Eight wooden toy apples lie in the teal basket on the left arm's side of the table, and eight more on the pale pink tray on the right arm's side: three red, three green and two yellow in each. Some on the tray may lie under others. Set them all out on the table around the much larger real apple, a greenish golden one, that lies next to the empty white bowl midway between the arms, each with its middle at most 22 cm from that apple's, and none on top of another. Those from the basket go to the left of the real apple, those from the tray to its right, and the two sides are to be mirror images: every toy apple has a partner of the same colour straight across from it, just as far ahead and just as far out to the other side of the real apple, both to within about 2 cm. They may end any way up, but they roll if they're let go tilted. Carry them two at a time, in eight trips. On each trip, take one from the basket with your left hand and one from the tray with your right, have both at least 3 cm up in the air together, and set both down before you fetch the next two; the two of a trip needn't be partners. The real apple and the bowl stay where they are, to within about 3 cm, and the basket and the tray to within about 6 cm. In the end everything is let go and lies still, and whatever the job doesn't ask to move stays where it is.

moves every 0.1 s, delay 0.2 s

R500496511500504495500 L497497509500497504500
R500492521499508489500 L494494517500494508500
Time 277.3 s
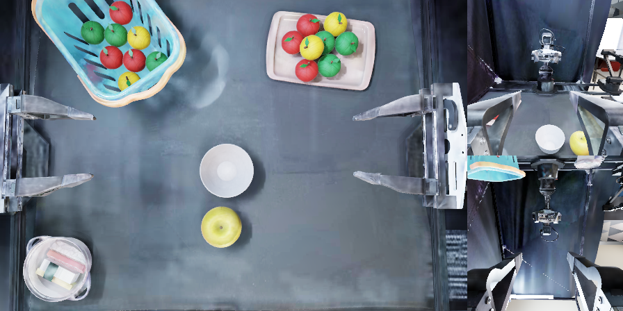C586 R537605261400498499500501400062 L459604259600495504496503600063

R499495537497513476500 L490499532499488519500
R499502546495516466500 L487506542498484528500
R499510547497514459500 L485514546496483536493
R499515544500510455500 L485517544495483538493
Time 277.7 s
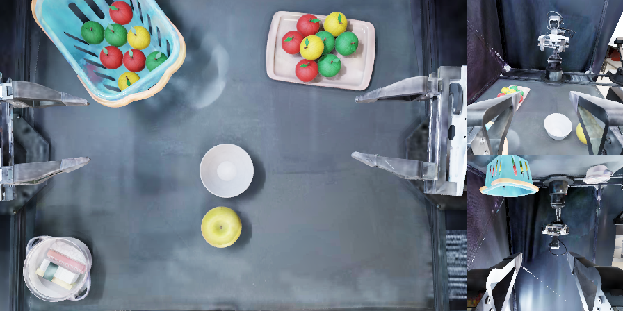C586 R537606269402519510490500400062 L457606266598512514486503599063

R499515538505501454500 L486521540493485540500
R500515536509493455500 L487523538493488541500
R501516535508486456500 L486524539491489542500
R501516535505483456500 L486524539490490541500
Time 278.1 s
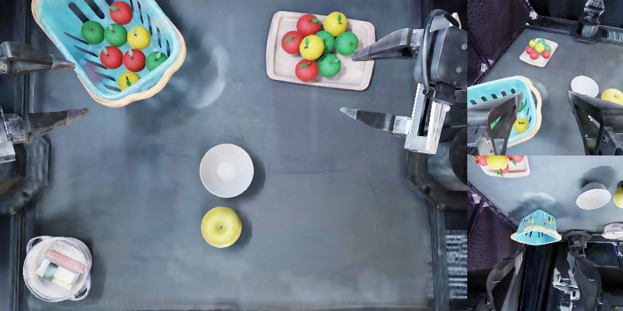C586 R536613283428566519485512402062 L450615281577557528466499594056

R501517536499481457500 L486528540487490539500
R500519537494481458500 L485532542485490538500
R501527543487486461500 L485538543483488533500
R501534547482491462500 L485543543483487529500
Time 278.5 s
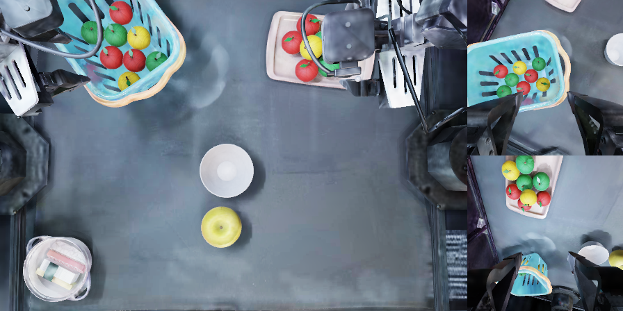C586 R535622295470595511517517403062 L444627294535591524455494589056

R502544542484498472500 L489548534488489519500
R501552534488502481500 L493551525492492511500
R499544519494502492500 L498541513497497504500
R499534509 L499534505
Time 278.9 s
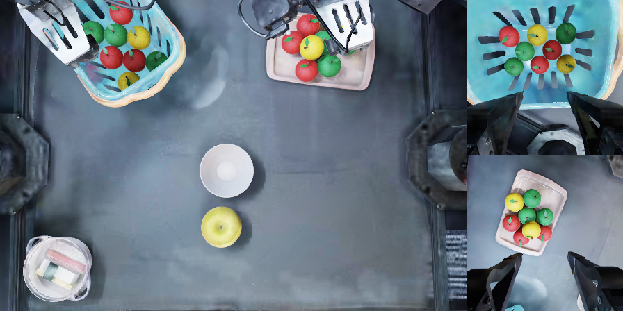C586 R535639309513599491528488405062 L438644307501600507444495583056

R499515503 L500517501
R500504500 L500506500
R501496500
R501494500 L499498500
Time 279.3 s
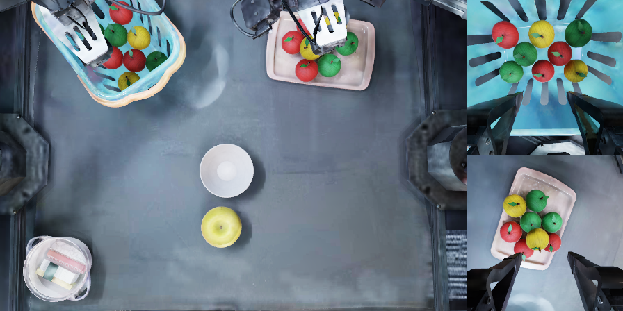C586 R535651313518598487525483405062 L437655309498600504443495582056

R501494499 L499497500
R501494499 L499497500
R501494500 L499497500
R501494500 L499497500
R501494499 L499498500
R501494500 L499498500
R501494500 L499497500
R501494499 L499497500
R501494500 L499497500
R501502502 L498510501500500499500
R502510503501499500500 L498521503500499498500
R503523504 L497537504500498498500
R503531504 L497546505500497497500
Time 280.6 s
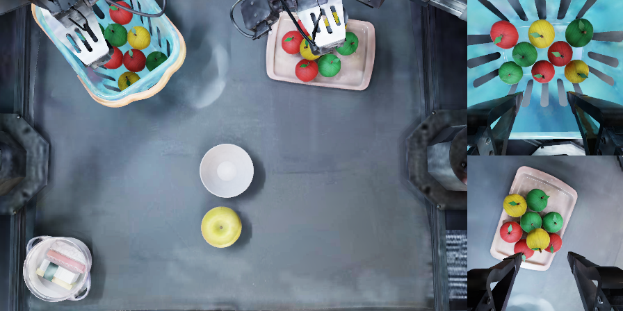C586 R535653313518598487526483405062 L437657309499600505443495582056

R504528503 L499540503
R504520500 L500531502
R504514499 L500522501
R504512499 L500519500
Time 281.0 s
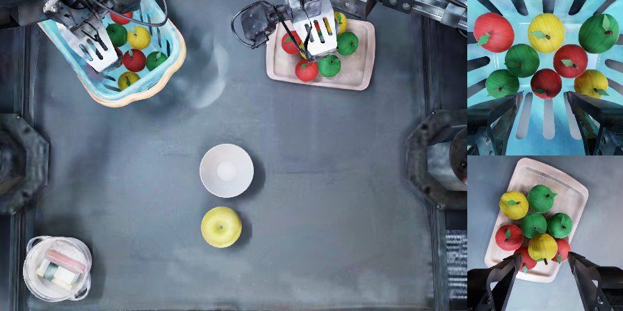C586 R536664314519597488526483405062 L436672311501600504441497580056

R503505500 L500511500
L500505500
R501495500501499501468 L500500500500500500474
R501495500500499501468 L499499500500501500474
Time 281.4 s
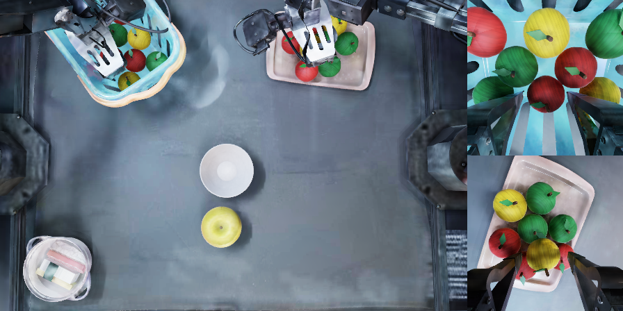C586 R536669314519597488526483405062 L437678311501600504440497580056

R501494500500499501480 L499499499500501500485
R500494500500499501485 L500498500500500500488
R500494500501499501485 L500498500500500500488
R500494500501499501485 L500499500500500500488
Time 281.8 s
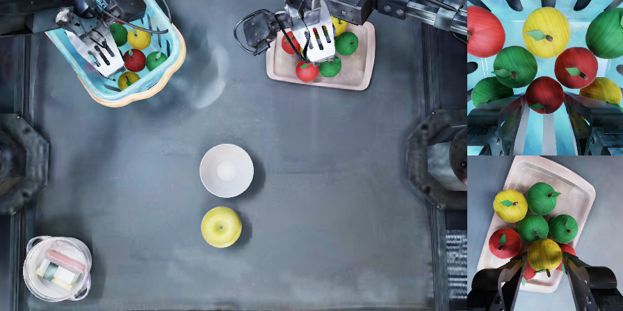C586 R537669314519597488526483405046 L437678311501600504441497580043

R498481501501499502490 L502484502501500499490
R496468502502499503490 L504470504502500498490
R496452502502499504490 L504448504503500497490
R496441500503499505490 L505432504503501497490
R497444480501496505490 L506422495502503497490
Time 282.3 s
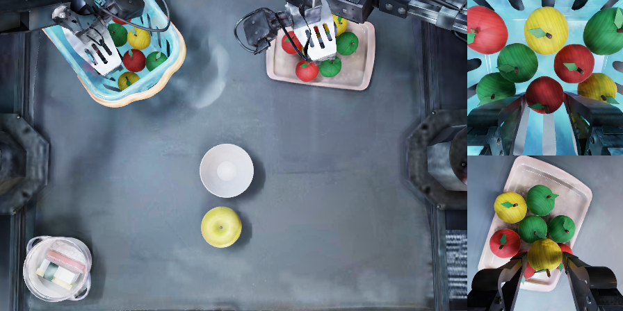C586 R537666314520597487526482405046 L436674310500600504441497580043

R497450461500493506490 L507418485502506497490
R493460442498489509490 L515430462502516497490
R492469429497487511490 L522444443502524498490
R492477425496486513490 L527463428501532498490
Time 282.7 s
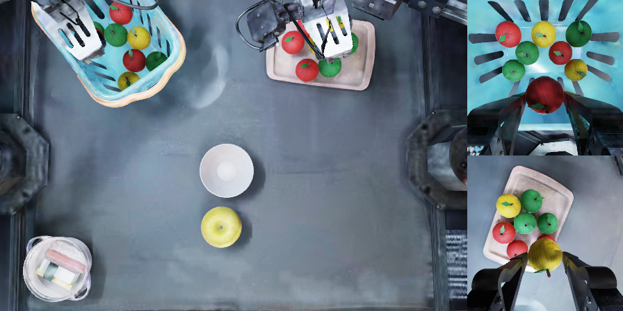C586 R536651307516598488530483406046 L437650308501600505444497582043

R492481424495487514490 L528474422501535497490
R492485424493487515490 L528485421500537498490
R492487424492488515490 L528491420500537499490
R492489423491488516490 L528495420500537499490
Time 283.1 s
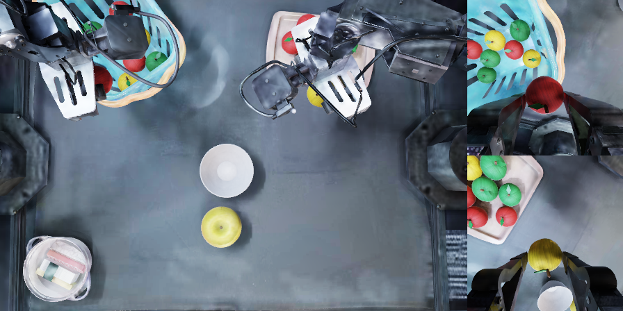C586 R534645282506599484547483413046 L446640284502600504477497597043

R493491423490488516490 L528496419500536498490
R493494422489488515490 L528498419499534498490
R493496422488489514490 L528498418499532498490
R493500422488489513490 L528500418499530498490
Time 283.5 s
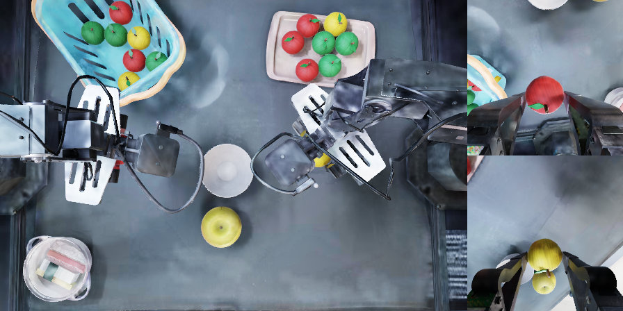C586 R531643256492596473561483423046 L455640257503600503520497598043

R493503423488490512490 L528501417499528498490
R493505423488490511490 L528503417499526497490
R493507423488490510490 L527505418499524497490
R493511425489491509490 L526511420498521498490
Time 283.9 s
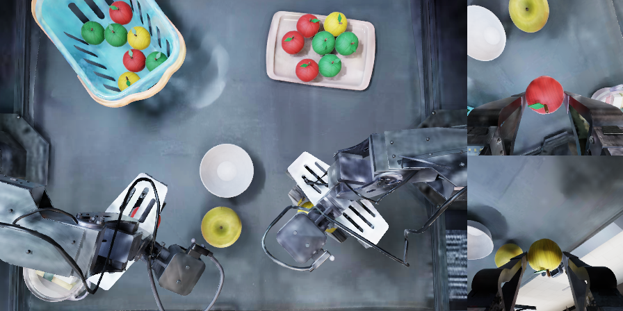C586 R529645229484590459572483433046 L465642230503600502553497585043

R492514426490491508490 L524517422498518498490
R495525442493493506490 L517533442498513498490
R498535457495495504490 L510547461499509498490
R499535477498498502490 L506544480499504498490
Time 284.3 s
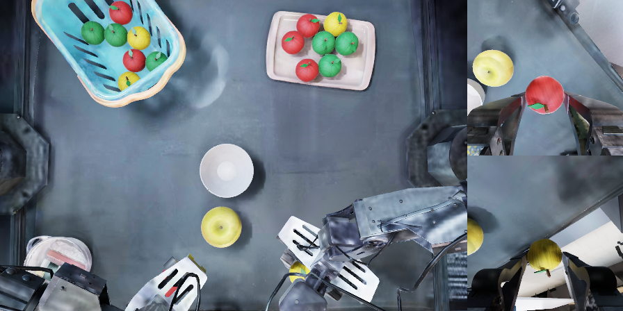C586 R527651204481583447581482444046 L474651205503600501571497570043

R500531489 L502537492
R501515495 L500519496
R502504497 L500505497
R502496497 L500496497
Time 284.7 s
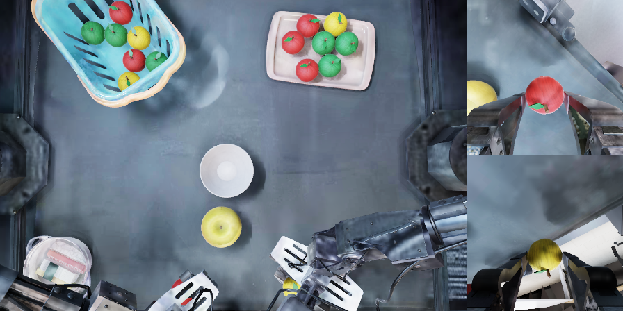C586 R526664197481581445582482446046 L477667199503600501574497567043

R501495496 L499494497
R501494497 L499494497
R502494496 L499493497
R501494497 L499493497
R501494497 L499494497
R502494496 L499494497
R502494496 L499493497
R502494496 L499494497
R502494496 L499494498
R501494497 L500495499
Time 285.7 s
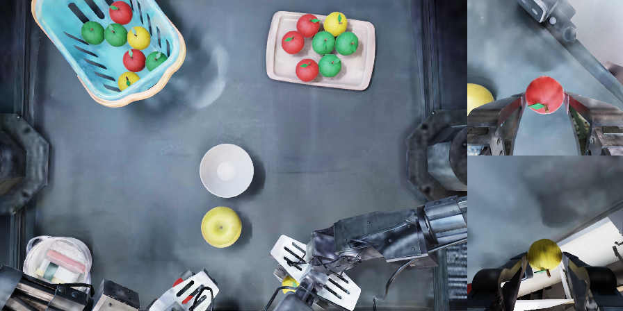C586 R526665197481581445582482445046 L477669198503600501575497566043

R501494497 L500497499
R501495498 L500498499
R500495498 L500498499
R501495498 L500498500
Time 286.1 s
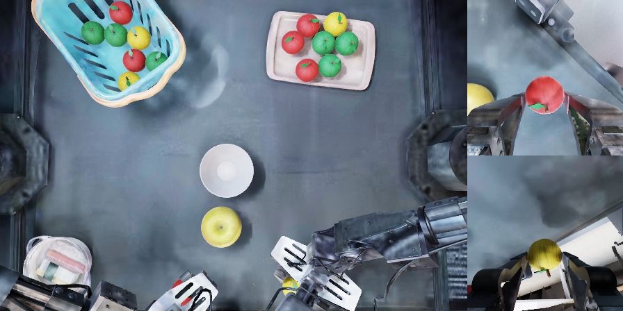C586 R526665196481581445582482446046 L476668198504600500575497566043

R500495499 L500498500
R500495499 L500498500
R500495499 L500498500
R500495499 L500498500
R500495499 L500498500
R500496499 L501498500
R500498499
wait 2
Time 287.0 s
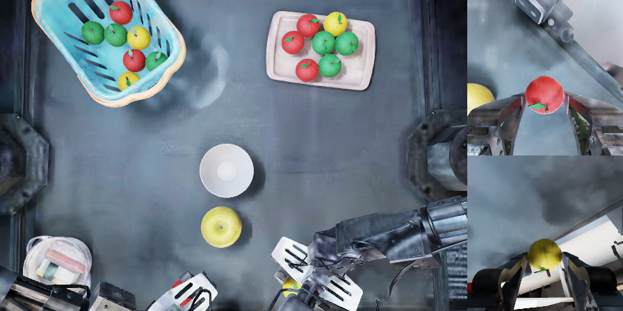C586 R526664196481581444582482446046 L476668198504600500575497566043

R501512500 L501509500
R502523500 L500521501
R502529501 L499527501
R501529501 L499530502
R501524500 L499528502
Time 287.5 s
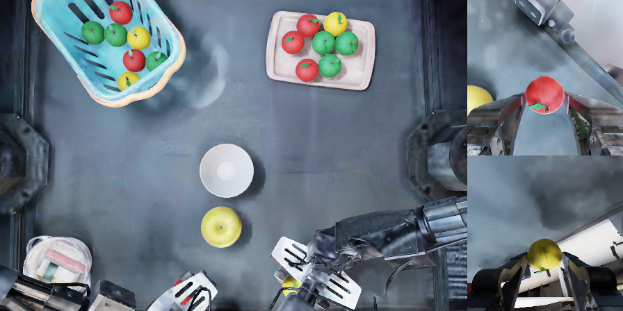C586 R527667196480580444583483447046 L477670198506600499575496566043

R501522501 L499525502
R501514500 L499518502
R501508501 L499513502
R501505501500501498517 L498510502501501502520
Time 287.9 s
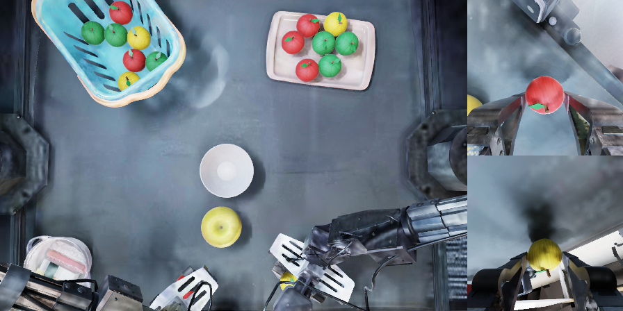C586 R527674196480580444583483447046 L477676198506600499575496566043

R502504501500500498517 L498509502501501502520
R501504501500500498513 L498509502501500502515
R501504501 L498508502
R500504501 L498508502
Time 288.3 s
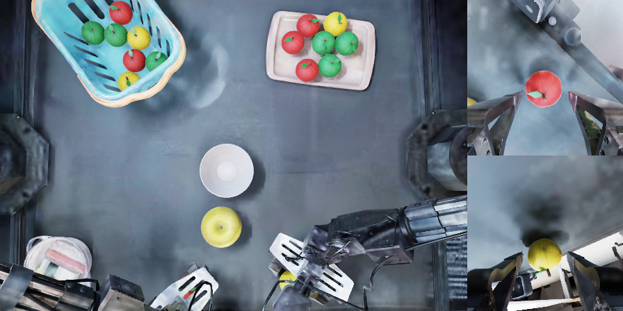C586 R527675196480580443583483447061 L477677198506600499575496566061

R499504502 L498509502
R499504502 L498509502
R501491508500502500500 L500490501500500500500
R502480514500503501500 L502470498499500499500
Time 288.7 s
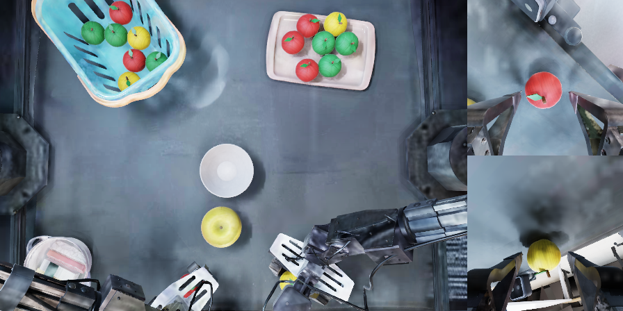C586 R527675196481580443583482447061 L477678198505600499575497566062

R502460526500504501500 L500452511499498498500
R499448537501504501500 L497442522499495498500
R499450554504503499500 L495445546498489498500
R499457565507503497500 L492454566499484499500
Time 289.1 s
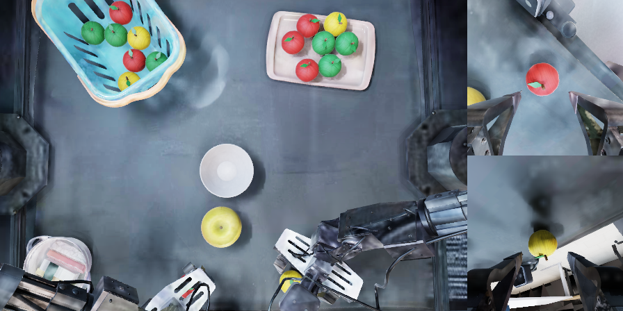C586 R528666200479580443582483445061 L475670199504600500575497566062

R497463574508502496500 L490463578499479498500
R497466576509501496500 L487469580499477498500
R498472578510500494500 L486474580499475498500
R498475579511499494500 L486477580500473499500
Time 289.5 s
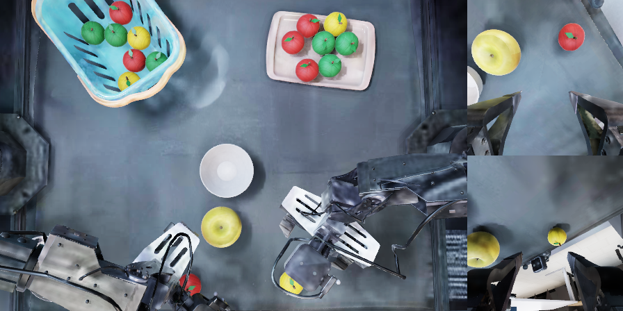C586 R529651222481584449581484443061 L471655220505600500561497579062

R499478579512498493500 L486480581500471499500
R499479580512497493500 L485482581500470499500
R499481580512497492500 L484484582500469499500
R500482582512497492500 L484486581500468499500
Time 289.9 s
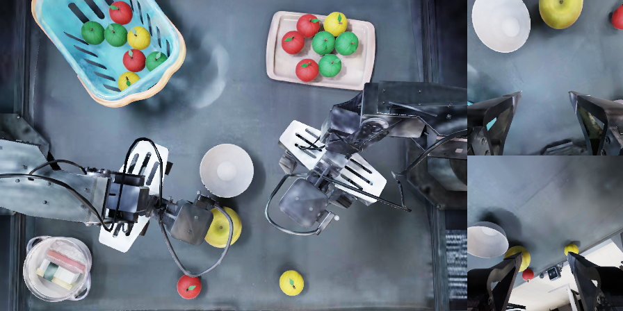C586 R528642248489591461581486444061 L466647248507600501533497594062

R500483582512498493500 L485486582500467499500
R500484583512498493500 L487486583500467498500
R500487583511498493500 L487490584501468499500
R501489584511498494500 L489493584501468499500
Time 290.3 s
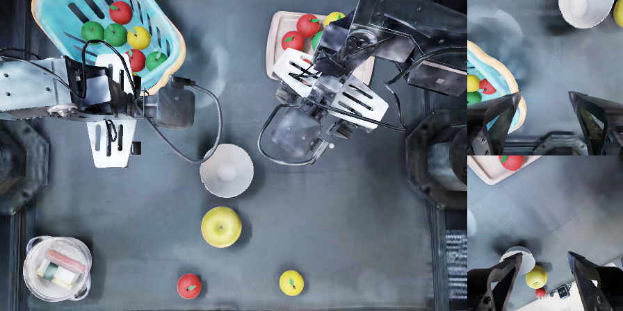C586 R528636274498596474583487446061 L460642275507600503495497600062

R501494584510500495500 L488499584501470499500
R501497584509501495500 L487502585501471499500
R502513569507502496500 L489516571500477500500
R503526554505503497500 L490528557500482500500
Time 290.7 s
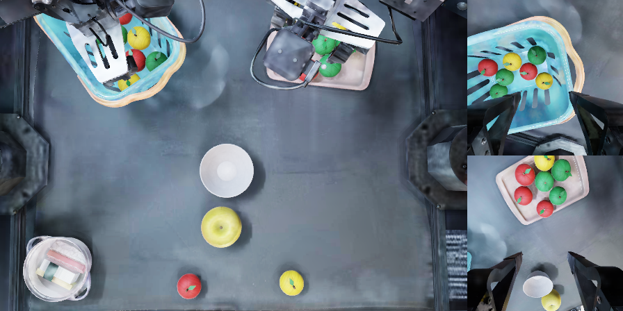C586 R527633302504599486585489448061 L454641303506600506458497591062

R502534531503503498500 L496535532500490500500
R501535516 L499536516501496500500
R502524506 L499525505
R502513504 L499513503
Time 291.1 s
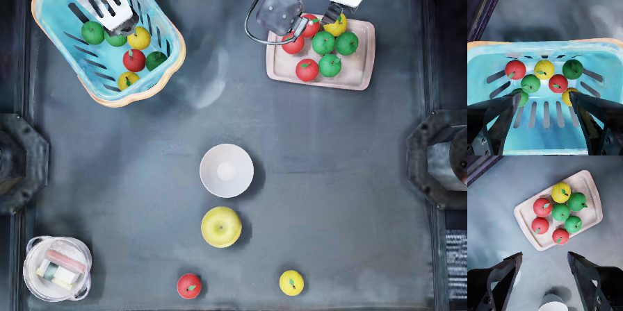C586 R528641317507599491583489446061 L450650320505600508442497581062

R503505503 L499505502
R503504503 L499504502
R503503503 L499503502
R503503503 L499503502
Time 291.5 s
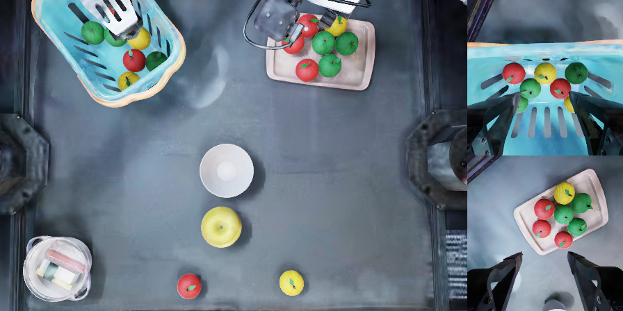C586 R527645318507599491583489446061 L451654320505600508442497581062

R502503504 L498503502
R502503504 L498503502
R502502504 L498503502
R502502504 L499502502
R502502504 L499502502
R502501503 L499502502
R501500503 L499502502
L499501502
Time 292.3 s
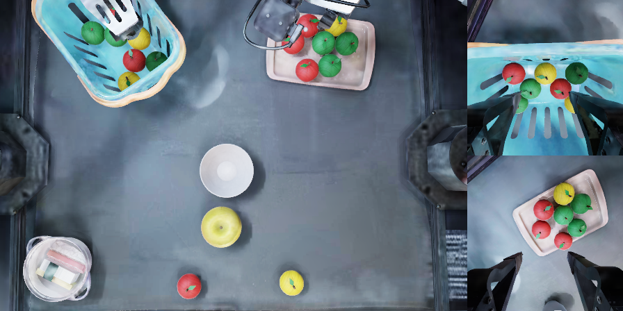C586 R528646318508599491583489446061 L451654320505600508442497581062

L499501502
L499501502
L498502501
R500510502 L499510502
R500520501 L498518502
R500541500499500500500 L498533502
R502556499 L499542502499499500500
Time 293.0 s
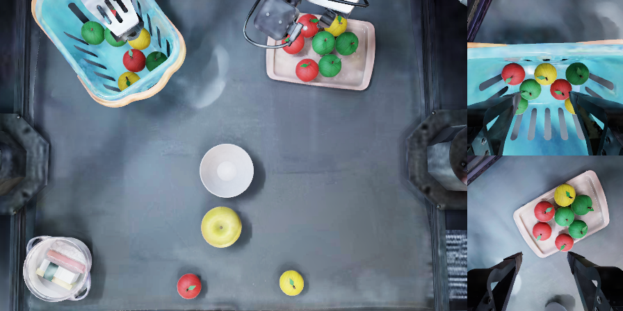C586 R528648319508599491583489445061 L451656321505600508442497581062

R502557499 L499541503
R502551498 L499535502
R502538497 L499527501
R503528496 L500521501
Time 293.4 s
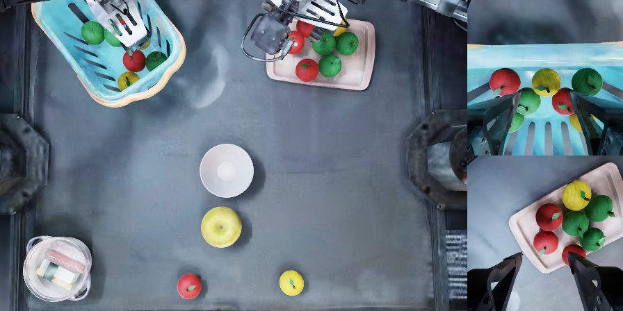C586 R528664319507599491583489445061 L451669321505600507441497581062

R503522495 L499518501
R503520495 L500516501
R502513496 L499511501
R502507496 L498506500
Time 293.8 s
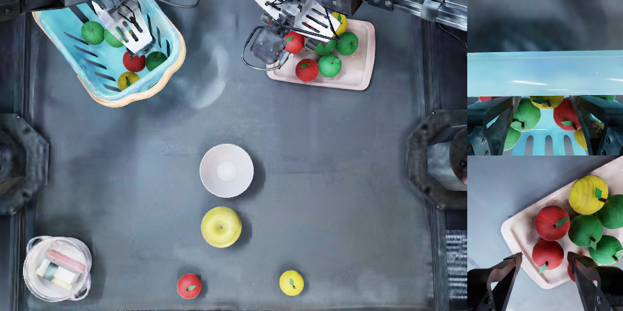C586 R528674319507599491583489445061 L451676321505600507441497581062

R502503496498500499468 L497503501500501501468
R502502496499500499468 L497503501500501501468
R501502497499500499480 L497502501500500500480
R501501497499500500485 L497502501500500500487
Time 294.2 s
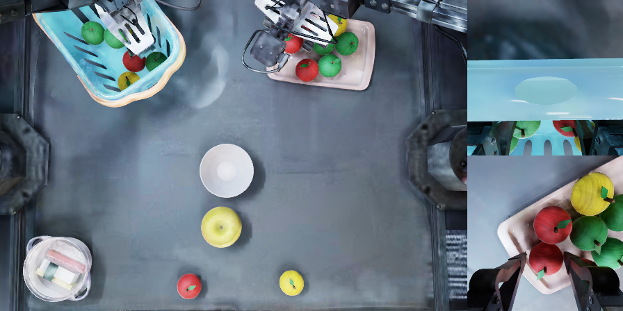C586 R528676319507599491583489445048 L451677321505600507441497581047

R501501497499500500485 L497502500500500500487
R501501498499500499485 L497502500500500501487
R499488500500500500490 L500487502500500500490
R497476501501500502490 L502473505501500498490
R496461500 L502450503
R497450500502500502490 L502434502502501497490
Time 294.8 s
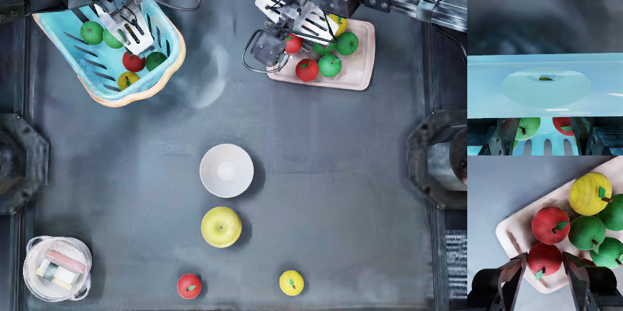C586 R528675319508599490583488445046 L451677321505600506441498581044

R500450484501498501490 L502427485502505498490
R503455467500497500490 L503427469502509498490
R502463448500495501490 L504439447501515499490
R502471434500494501490 L504451432501519499490
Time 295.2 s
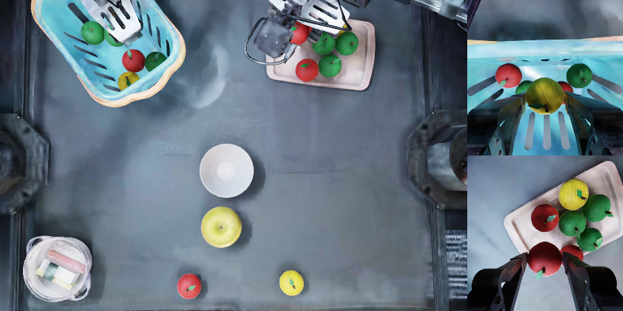C586 R529661317508599491583489446046 L450657318506600507443498582044

R503478428500493501490 L504464424501523499490
R504482427499493500490 L503474421500525500490
R504487427499493500490 L503482419500527500490
R505490427499493500490 L503487419500529500490
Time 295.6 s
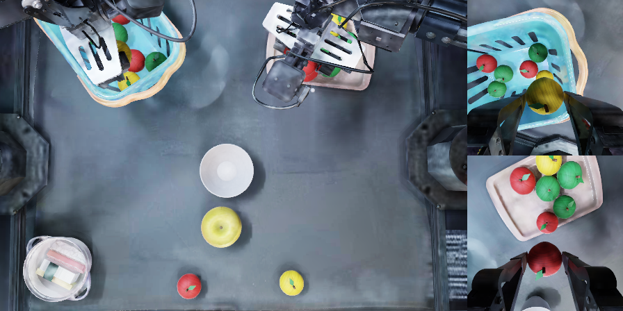C586 R530651296507599492587490451046 L452641296508599506463497593044

R505493426499492500490 L502492418500530500490
R506494426499492499490 L502496418500531500490
R506496427499492499490 L504500417500531500490
R506498427499491499490 L506503417500531501490
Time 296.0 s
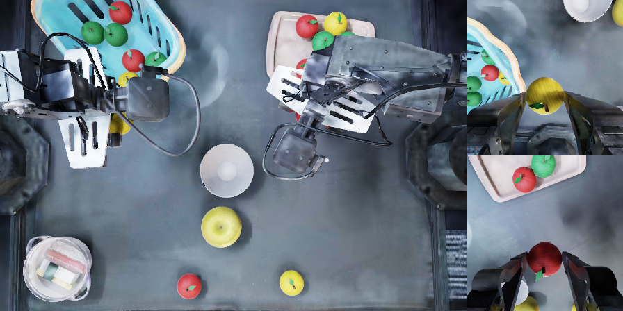C586 R531648272507599492591490459046 L455637268510599503497497600044

R504501427499490499490 L506507417500529501490
R503503426499490499490 L507508417500528500490
R504506427499489499490 L507511417499526499490
R503507426499489500490 L507514417499525499490
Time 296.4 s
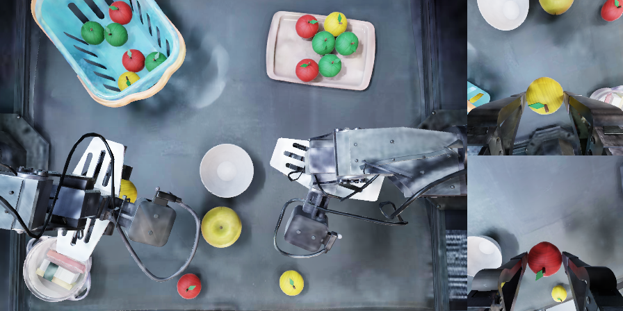C586 R533647247509599492594489469046 L456639240508600500533497594044

R502512428499489500490 L507521419499522499490
R502517430499489500490 L507526421499520499490
R504529447500491500490 L504540436499516499490
R505539464500494499490 L502551450500512499490
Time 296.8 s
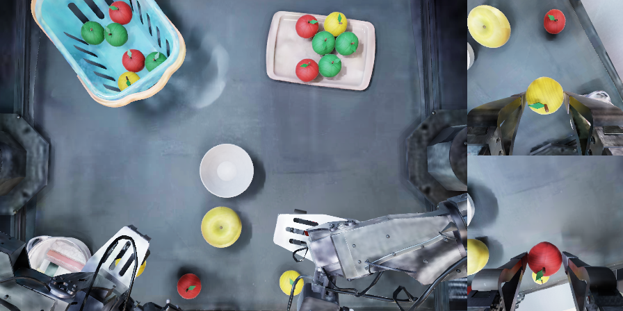C586 R535650223511599493598488481046 L459646212508600498559498581044

R504538481 L502548471500506499490
R504535493 L501543487500503500490
R504522497 L500525496
R504511497 L500511499
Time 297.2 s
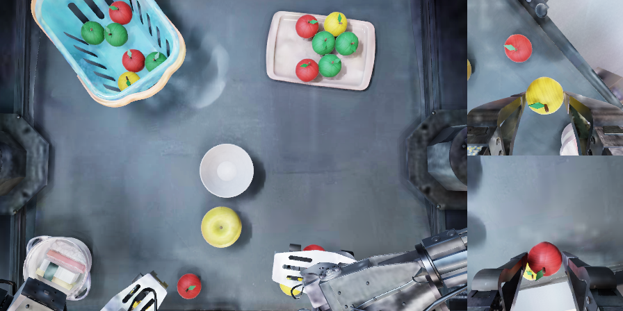C586 R535661212511599494599488488046 L460662197508600496568497573044

R504505498 L499503500
R504503498 L499501500
R505503498
R505503498
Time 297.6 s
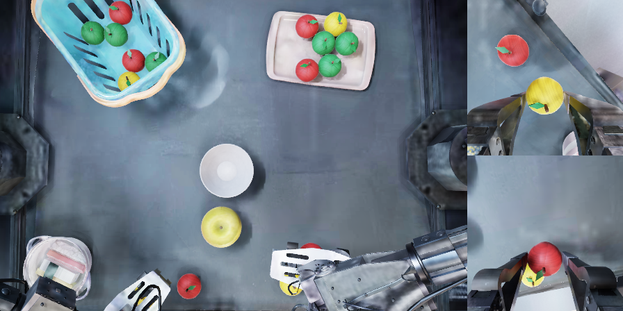C586 R535665212511599494599488488046 L460667197508600496569497573044

R504503498
R504503498
R504503498
R504503498
R504503498
R504502498
R504502498
R505513496 L500511500
R507525495 L500521500
R507529496 L501525500
R506527497 L501524500
R503522498 L501520500
R503519498 L500517501
